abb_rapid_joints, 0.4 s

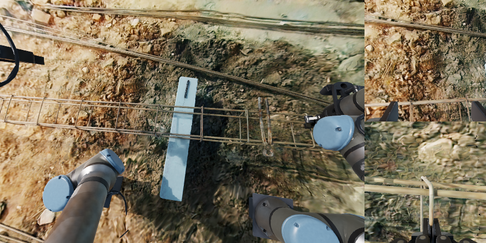R joints -83 -79 -129 -64 91 0, 375 -487 81, 0 0 -100, 11 -99 0, 5. L joints -46 -54 -109 -86 72 40, 373 452 372, 49 -1 -87, -1 -100 0, 87. Camera 142 -47 689, 30 11 -95, 14 -99 -7
T_ROB_R: MoveAbsJ [-83.5,-78.9,-128.6,-63.7,91.1,0.2], vmax, fine, tool0;
T_ROB_R: g_MoveTo 5.4;
T_ROB_L: MoveAbsJ [-46.3,-53.7,-109.3,-86.1,71.9,40.2], vmax, fine, tool0;
T_ROB_L: g_MoveTo 87.3;

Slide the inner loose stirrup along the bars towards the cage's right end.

T_ROB_R: MoveAbsJ [-84.8,-79.4,-128.2,-63.6,91.0,-1.1], vmax, fine, tool0;
T_ROB_R: g_MoveTo 0.4;
